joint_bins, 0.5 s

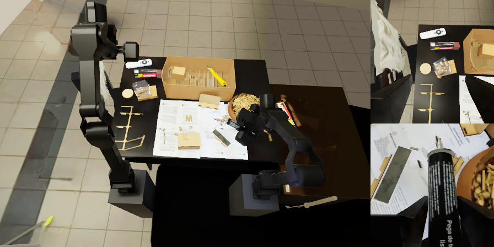R joints 2 80 40 -31 -24 -59, 275 -199 45, 30 41 -86, 89 -45 9, 31. L joints 5 102 131 -86 1 3, 392 303 334, 55 2 -84, 3 -100 0, 67. Camera -180 35 934, 46 1 -89, 4 -100 1

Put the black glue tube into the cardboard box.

150 140 204 91 132 179 68 128 128 128 128 128 128 198
